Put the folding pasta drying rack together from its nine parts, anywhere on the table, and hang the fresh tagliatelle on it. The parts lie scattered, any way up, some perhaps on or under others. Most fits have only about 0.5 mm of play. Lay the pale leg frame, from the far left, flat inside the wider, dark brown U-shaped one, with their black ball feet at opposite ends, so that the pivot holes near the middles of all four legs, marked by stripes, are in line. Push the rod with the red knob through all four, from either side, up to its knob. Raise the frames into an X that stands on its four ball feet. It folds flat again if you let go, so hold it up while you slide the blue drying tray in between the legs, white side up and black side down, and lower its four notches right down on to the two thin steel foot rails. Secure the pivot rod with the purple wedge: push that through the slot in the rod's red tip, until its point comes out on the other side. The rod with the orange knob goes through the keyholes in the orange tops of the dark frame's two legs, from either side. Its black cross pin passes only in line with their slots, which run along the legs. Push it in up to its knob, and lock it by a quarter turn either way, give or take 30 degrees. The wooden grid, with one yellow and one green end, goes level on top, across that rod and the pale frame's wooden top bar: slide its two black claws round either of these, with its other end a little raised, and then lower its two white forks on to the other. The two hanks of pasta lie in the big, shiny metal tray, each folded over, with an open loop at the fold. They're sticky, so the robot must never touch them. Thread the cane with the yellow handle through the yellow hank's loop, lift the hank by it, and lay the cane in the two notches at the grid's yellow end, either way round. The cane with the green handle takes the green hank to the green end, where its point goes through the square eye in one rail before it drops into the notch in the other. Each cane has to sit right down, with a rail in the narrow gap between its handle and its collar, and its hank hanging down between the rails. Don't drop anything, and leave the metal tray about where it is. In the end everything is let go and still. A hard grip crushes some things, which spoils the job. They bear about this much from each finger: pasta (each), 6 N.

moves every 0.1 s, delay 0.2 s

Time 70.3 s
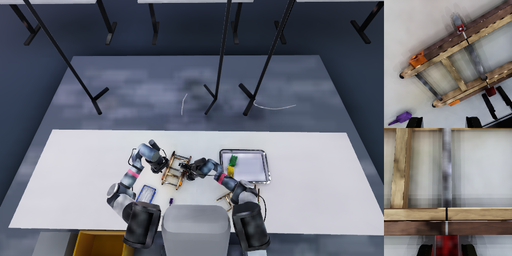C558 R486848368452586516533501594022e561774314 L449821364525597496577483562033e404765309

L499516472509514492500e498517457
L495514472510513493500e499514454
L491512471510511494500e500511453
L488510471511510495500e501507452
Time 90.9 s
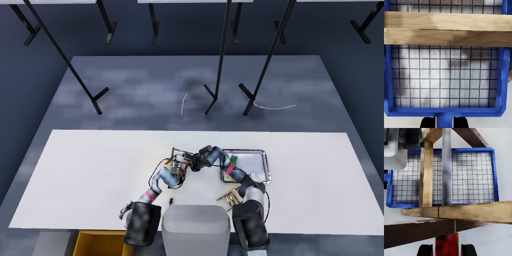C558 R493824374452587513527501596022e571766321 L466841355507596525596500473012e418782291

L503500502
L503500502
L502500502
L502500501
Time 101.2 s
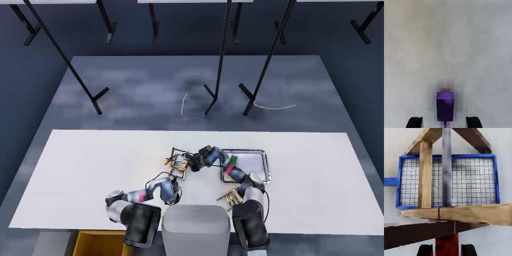C558 R493825374451586513527501596022e570766321 L459844322500600500597500475033e400768300

L500506500
L500505500
L500505500
L500505500
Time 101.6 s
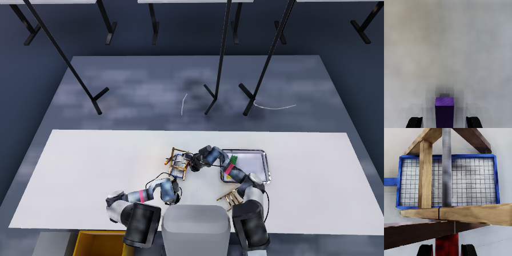C558 R493825374451586513527501596022e570766321 L460846322500600500597500474033e401768300

L500504500
L500503501
L500503501
L500504500
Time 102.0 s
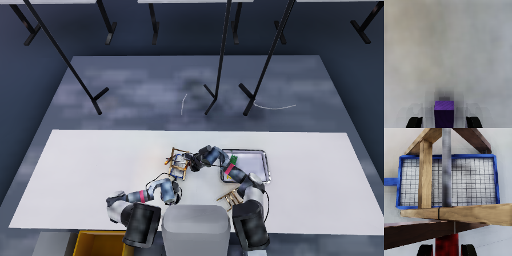C558 R493825374451586513527501596022e570766321 L460847322500600500597500474033e401769300

L500504500
L499503500
L499503501
L500504501
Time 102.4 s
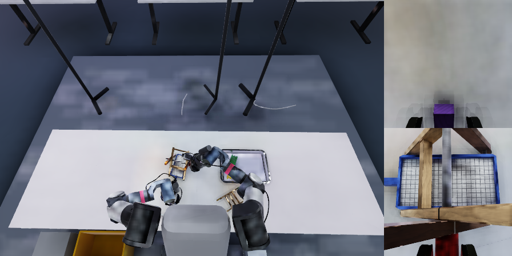C558 R493825374451586513527501596022e570766321 L460848322500600500597500474033e401769300

L500504500
L500503500
L499503500
L500503500
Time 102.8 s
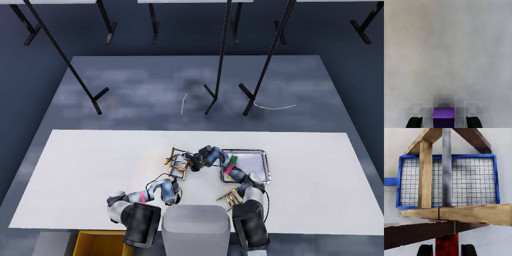C558 R493825374451586513527501596022e570766321 L460849322500600500597500474033e401769299

L500502500
hold
hold
hold
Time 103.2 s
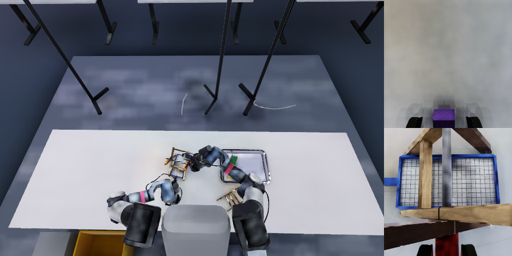C558 R493825374451586513527501596022e570766321 L460850322500600500597500474033e402769299

hold
hold
L500501500500500500467
L500501500500500500467
L500500500500500500480
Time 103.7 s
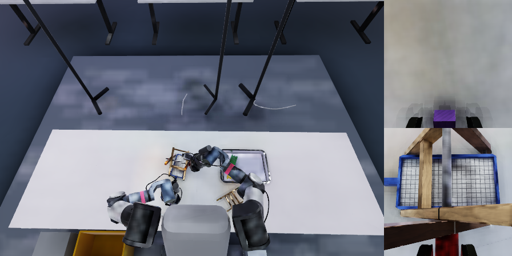C558 R493825374451586513527501596022e570766321 L459850322500600500597500474026e402769299

L500500500500500500484
L500500500500500500484
L500500500500500500484
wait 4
L500490500
L500481500
L500470501
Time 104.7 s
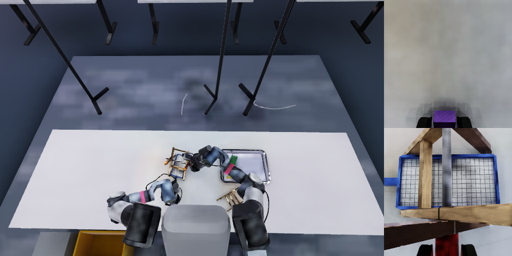C558 R493825374451586513527501596022e570766321 L460850322500600500597500474018e401769299

L500464502
L501477502
L500493501
hold
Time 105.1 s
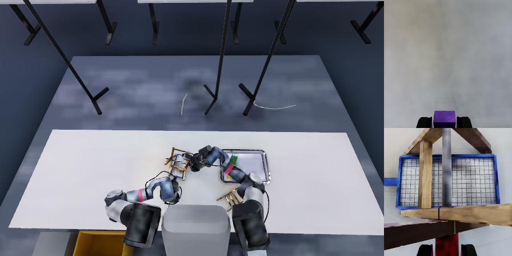C558 R493825374451586513527501596022e570766321 L460839322500600500597500474018e400767301

hold
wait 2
L500499500500498500490e500501499
L501500499500491499490e500504494
L502502498500482498490e501507487
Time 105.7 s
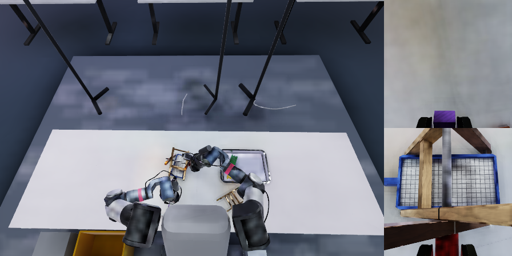C558 R493825374451586513527501596022e570766321 L460838322500600500597500474018e399766301

L501503498500474498490e502510481
L499503498500468498490e503512476
L496504497500464498490e503512471
L492505495500461499490e503511468
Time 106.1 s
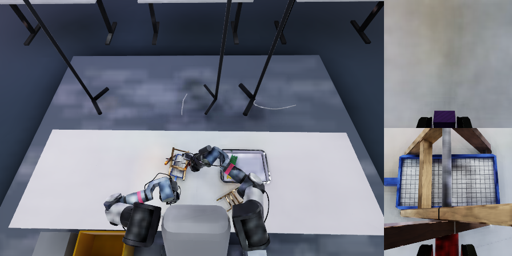C558 R493825374451586513527501596022e570766321 L460839321502600500600498505018e400769295

L487506494499460500490e504510468
L485506494499461501490e505508468
L483505493499464501490e505506471
L484505493499470501490e504503475
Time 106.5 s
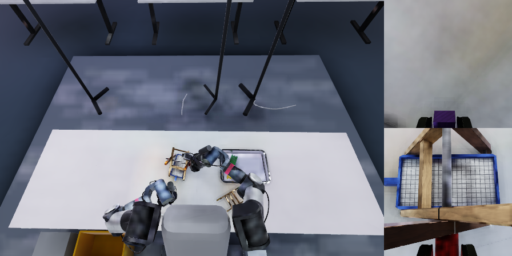C558 R493825374451586513527501596022e570766321 L455841319502600501576498565018e401773282

L486504494499477502490e504502481
L491502496499486502490e503502489
L496501499500494501490e502501495
hold
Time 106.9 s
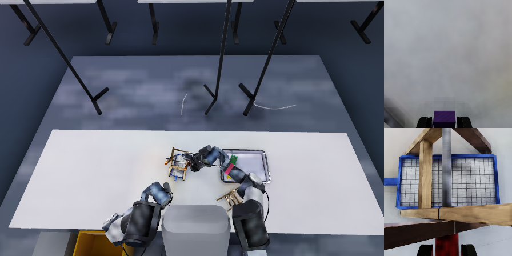C558 R493825374451586513527501596022e570766321 L450842316500600500552500585018e402774274

hold
hold
hold
hold
hold
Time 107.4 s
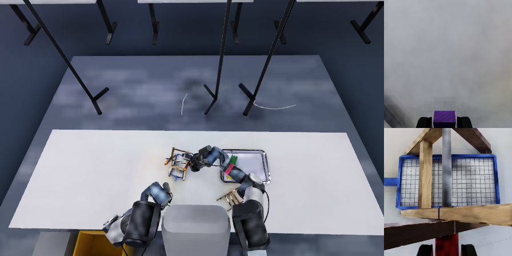C558 R493825374451586513527501596022e570766321 L449843316500600500549500587018e402775273

L500503500
L500505500
L500507499
L500506499
L500506499e497498504
